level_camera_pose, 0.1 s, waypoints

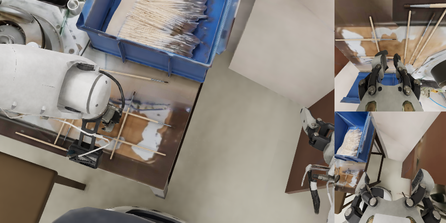R 301 713 167, 13 60 79, 99 2 -17, 120. L -147 954 217, 4 100 0, -95 4 32, 15. Camera 996, 0 97 24, 100 0 0
R575678292513560579599502483120 L463738304504600500405504532015

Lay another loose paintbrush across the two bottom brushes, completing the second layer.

L450738308504600499405504531016
